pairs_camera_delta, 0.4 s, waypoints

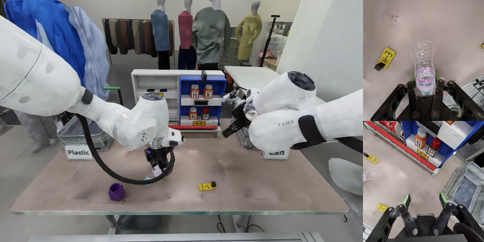R 210 40 677, -22 40 89, 78 -48 41, 87. L -91 215 654, -2 83 55, 76 37 -53, 54. Camera 561, 2 -83 -55

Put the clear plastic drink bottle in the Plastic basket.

R: position x=-53 y=-8 z=+12 rotation rx=-0.7 ry=-4.5 rz=-13.6 grip=-15 | L: position x=+1 y=-45 z=-31 rotation rx=+0.1 ry=+0.0 rz=+0.1 grip=-40
